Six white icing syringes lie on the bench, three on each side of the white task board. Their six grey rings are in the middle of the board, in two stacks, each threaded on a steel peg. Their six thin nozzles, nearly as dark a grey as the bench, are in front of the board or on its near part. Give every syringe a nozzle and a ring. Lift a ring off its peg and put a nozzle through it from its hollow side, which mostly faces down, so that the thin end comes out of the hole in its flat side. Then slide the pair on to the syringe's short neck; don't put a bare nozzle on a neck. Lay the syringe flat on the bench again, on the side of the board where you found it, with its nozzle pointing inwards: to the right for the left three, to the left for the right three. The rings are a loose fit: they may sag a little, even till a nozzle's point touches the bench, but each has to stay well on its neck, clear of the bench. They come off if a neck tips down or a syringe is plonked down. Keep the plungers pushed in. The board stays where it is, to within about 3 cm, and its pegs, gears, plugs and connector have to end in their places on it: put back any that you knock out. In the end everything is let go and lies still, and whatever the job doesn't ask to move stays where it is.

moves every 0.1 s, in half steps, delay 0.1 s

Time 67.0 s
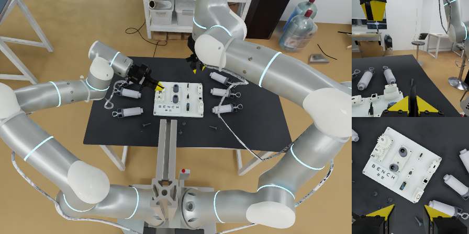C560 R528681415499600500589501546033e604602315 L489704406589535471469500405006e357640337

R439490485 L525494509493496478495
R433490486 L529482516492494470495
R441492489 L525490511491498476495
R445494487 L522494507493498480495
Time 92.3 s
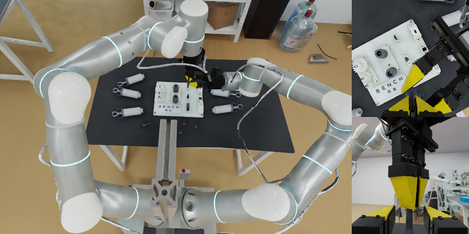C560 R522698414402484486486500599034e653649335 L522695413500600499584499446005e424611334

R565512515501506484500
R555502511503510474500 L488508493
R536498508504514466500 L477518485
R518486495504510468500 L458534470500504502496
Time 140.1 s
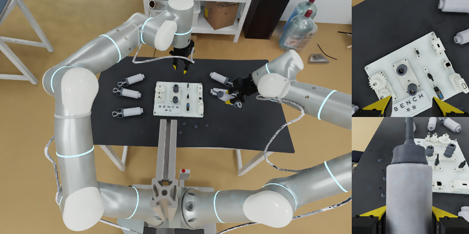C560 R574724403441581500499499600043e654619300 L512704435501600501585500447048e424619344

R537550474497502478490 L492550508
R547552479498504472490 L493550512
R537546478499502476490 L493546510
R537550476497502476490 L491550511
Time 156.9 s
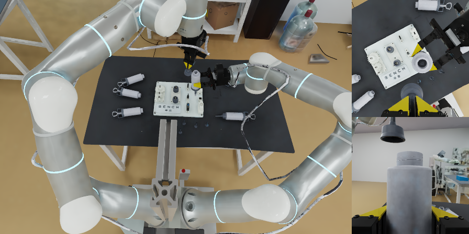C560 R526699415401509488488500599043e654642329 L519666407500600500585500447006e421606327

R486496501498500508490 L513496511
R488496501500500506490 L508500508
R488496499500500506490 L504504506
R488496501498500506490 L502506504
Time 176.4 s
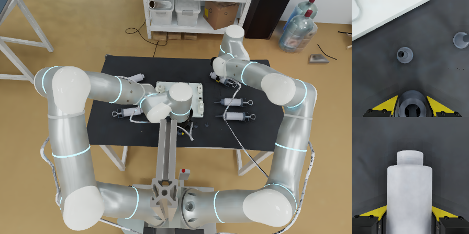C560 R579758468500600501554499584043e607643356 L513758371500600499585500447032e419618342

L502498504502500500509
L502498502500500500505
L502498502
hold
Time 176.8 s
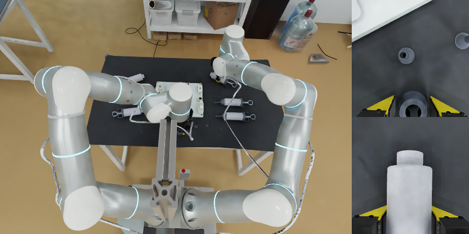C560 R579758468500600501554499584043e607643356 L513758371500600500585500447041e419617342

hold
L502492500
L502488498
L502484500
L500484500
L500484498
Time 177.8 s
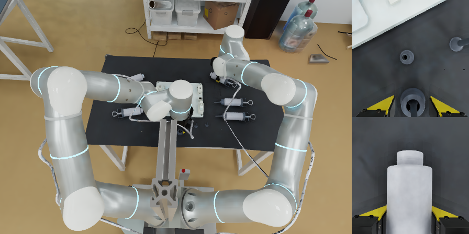C560 R579758468500600501554499584043e607643356 L513755371500600500585500447041e418616341

hold
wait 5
R500488500 L500500500500500500460
R500474500 L500500500500500500460
R494446498504498506490 L500500500500500500475
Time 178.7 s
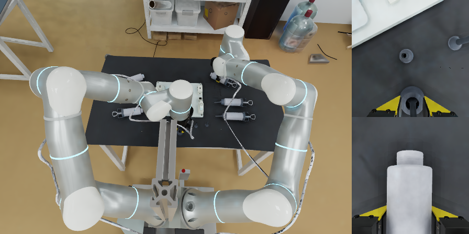C560 R580757467501600500554500584043e607642356 L513754371500600500585500447016e417616340

R488422501509494512490 L500500500500500500495
R488432501507496512490 L500500500500500500495
R482432497511494517490 L500500500500500500495
R475428489513488523490
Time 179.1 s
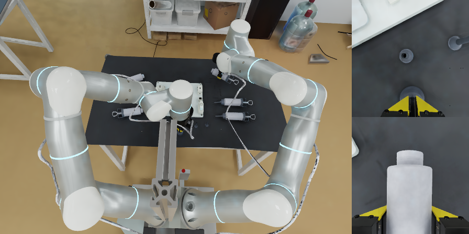C560 R579747467495600503552500586043e612637351 L513754371500600500585500447006e417616340

R481434487511490521490
R481432487513490523490 L500488500
R477432479513488527490 L500476500
R483442481511490523490 L502474502
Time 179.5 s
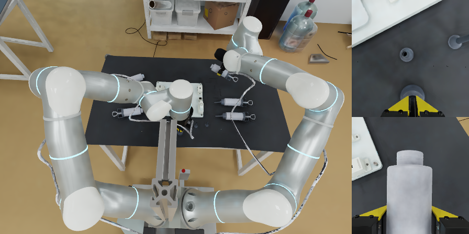C560 R574735464479597510544500590043e621632344 L512753371500600499585500447006e417615339

R480440471511488525490 L502446502
R471436453514486531490 L500418500
R473438449512488531490 L506404506
R477446451509488528490 L509410510
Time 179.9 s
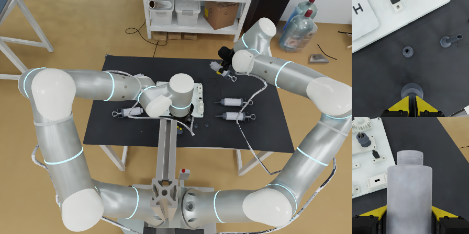C560 R570724457460590515536500593043e633629336 L512742370499600498585500447006e413611334

R478452455509488526490 L507416510
R487468475507494516490 L505446510
R482458467507492522490 L501432518
R469446448510486532490 L493410518
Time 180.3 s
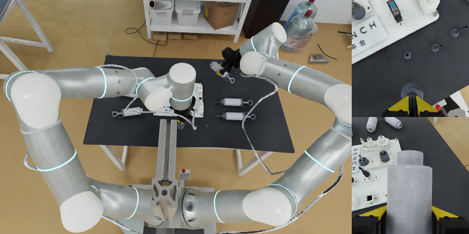C560 R566718449446582516529501596043e643628328 L512729370499600499584500446006e408607327

R475440447510488532490 L498396534
R482444455507490528490 L498404538506498496495
R480448457507490526490 L492420536
R478454461505490526490 L492422534
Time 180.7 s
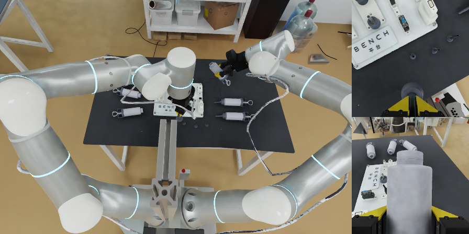C560 R561709439429569514520501598043e651630321 L510713374499600499584500446006e403604322

R474456461505490526490 L494422536
R474458463505490526490 L492420536
R487472479503494516490 L497448526
R477480485503494516490 L497448526
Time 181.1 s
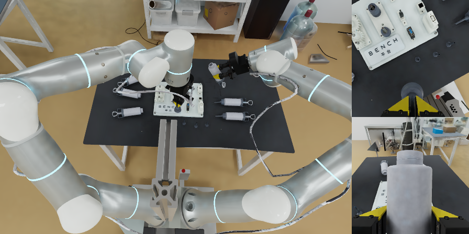C560 R555703431417556510512501599043e656632317 L508700379499600499585500447006e400603319

R461482480503492522490 L491440525
R453484477501490524490 L492422536
R447488477501488526490 L502420546
R441488479502490528490 L511426549
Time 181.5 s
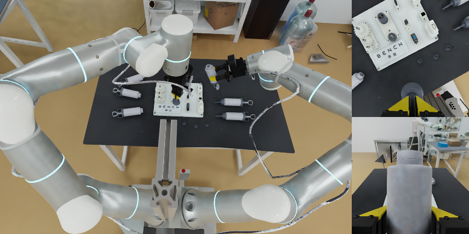C560 R548700425410543505506501600043e658635318 L506689383499600499584500446006e400603317

R445492483501490526490 L514438545
R447494483501490524490 L527448549
R445492483499490526490 L537454554
R445492481499490526490 L541456556
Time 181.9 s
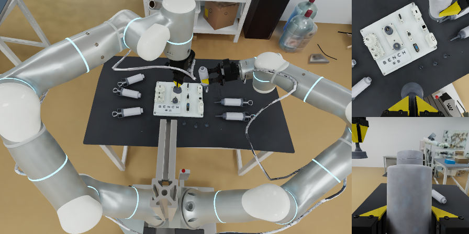C560 R536700421403526498498500600043e659641323 L508677391499600499585500447006e404603319

R447494483499490524490 L541460556
R455492486499492522490 L537466554
R464492492499494518490 L533472548
R472492494499494514490 L526478541
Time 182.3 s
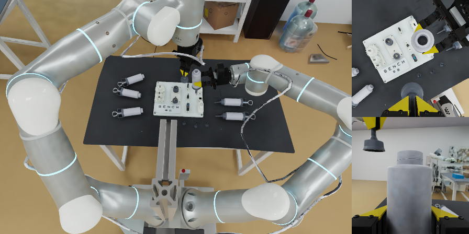C560 R527699416401511491491500600043e658648329 L515670400499600500584500447006e413605324

R480492497499496510490 L520486529
R486492501500498508490 L515492523
R488492501500498508490 L513496521
R490492501500498506490 L511498521
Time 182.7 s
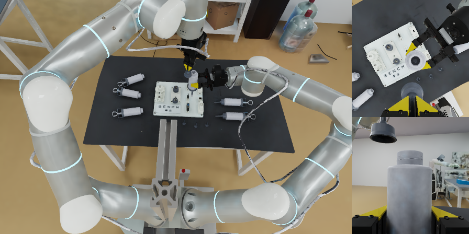C560 R523699414401504488488501599043e658652332 L519667405500600500585500447006e418606327

R492492502 L509498520
R492490502502500504490 L509498518
R492490502502500506490 L509498516
R494492504 L507500514
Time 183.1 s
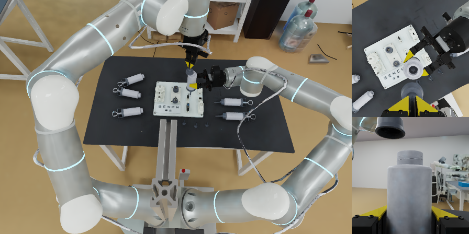C560 R521699414401502487487500599043e658653333 L520666407500600500585500447006e421607329

R498494504 L505506510
R500492504 L503510510
R500492506 L500508508
R500492506 L500506506
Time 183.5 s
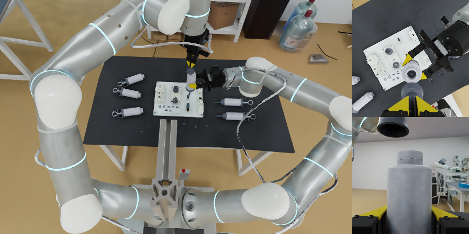C560 R520699414401501487487501599043e658654333 L521666408500600500585500447006e422608330

R500492506 L500504506
R500494504 L500504506
L500502504
hold
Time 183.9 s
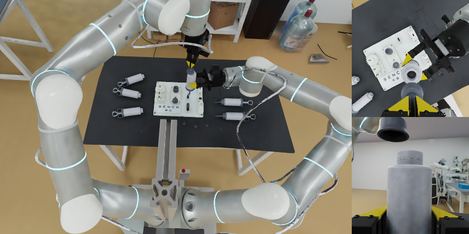C560 R520698414401500487487500599043e658654333 L521667409500600500585500447006e423608330

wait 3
L505508510
L509514518
L511522521
L513526521
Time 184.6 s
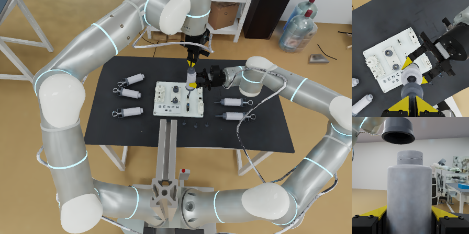C560 R520698414401500487487500599043e658654333 L523668411500600500585500447006e424609332

L507526514
L502524506
L498520500
L498520500
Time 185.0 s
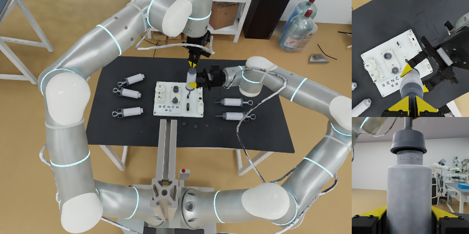C560 R520698414401500487487500599043e658654333 L524672414500600500585500447006e426611334

L500516502
L502510506
L502506506
L502502508
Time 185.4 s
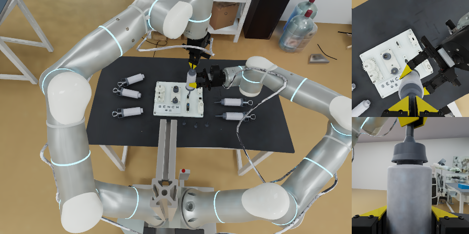C560 R520698414401500487487500599043e658654333 L525674414500600500585500447006e426611335

L500502504
L498502498
L496502496
L494504494
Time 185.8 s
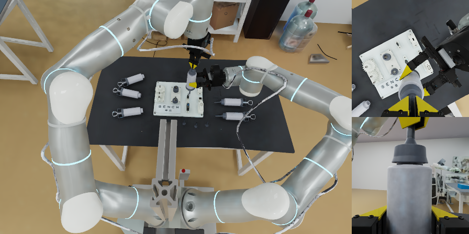C560 R520698415401500487487500599043e658654333 L525675415500600500585500447006e427612335

L494502494500500500514
L496502496500500502514
L496500498500500502510
hold
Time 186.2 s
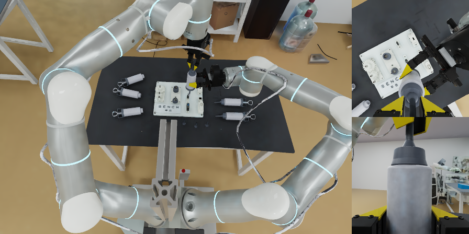C560 R520698414401500487487500599043e658654333 L525675414500600500585500447018e426611335

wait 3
L500502500
L500508500
L500514500
L498518498
L496514500
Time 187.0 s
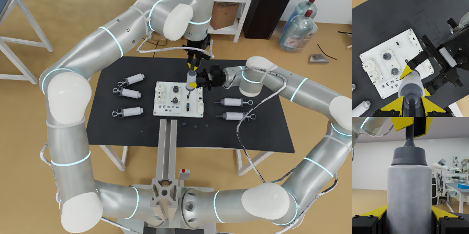C560 R520698414401500487487500599043e658654333 L525676414500600500585501447018e426611335

L496514500
L496514502
L496514500
L496514500
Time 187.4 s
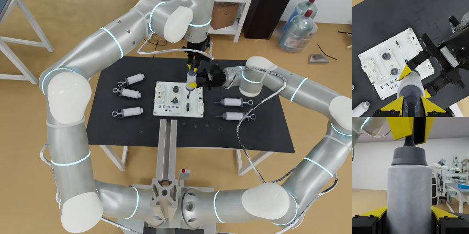C560 R520698414401500487487500599043e658654333 L525678414499600500585501447018e426612335

L496514500
L496510500
L496506500
L496504502
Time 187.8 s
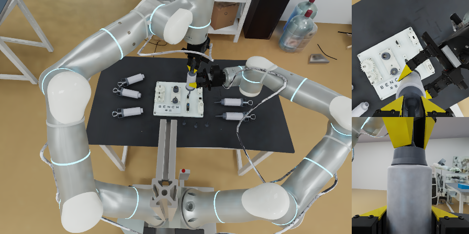C560 R520698414401500487487500599043e658654333 L525680414499600500585501447018e425612335

L496504502
L496502502
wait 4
L500484500
L500468500
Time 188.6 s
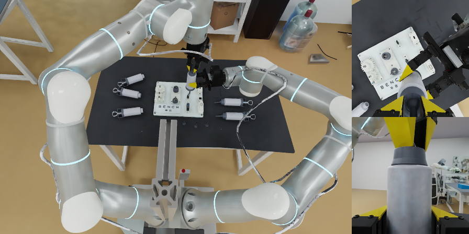C560 R520698414401500487487500599043e658654333 L524680414499600500585501447018e425612335

L507442512
L515424521
L517436521
R512504503500500496490 L496452528
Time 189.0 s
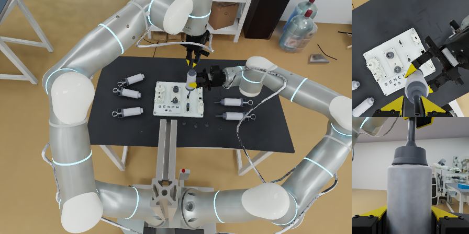C560 R520698414401500487487500599043e658653333 L523671416498600499585501447018e428612335

R525508509501500490490 L470466534
R541514516503504482490 L448490531502500498532
R551518519503504478490 L433514524502498498532
R555518519503504478490 L423528512498498500518
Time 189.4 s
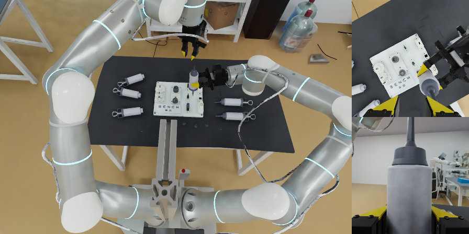C560 R525700416401509487487500599043e658651331 L518666422500600501584500446039e426612335

R537512514501504486490 L450520503
R537512514501504484490 L454524500
R547520515503504478490 L450532499
R559518521505504476490 L434542500
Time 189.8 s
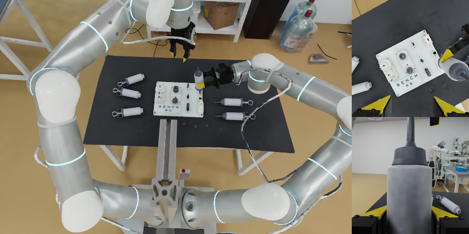C560 R533703418403521489489501599043e658646328 L507671423500600500585500447049e417611334

R543512518503504484490 L448532501
R543514516501504484490 L450532499
R551520517501504478490 L446534499
R559520521503504476490 L432542500
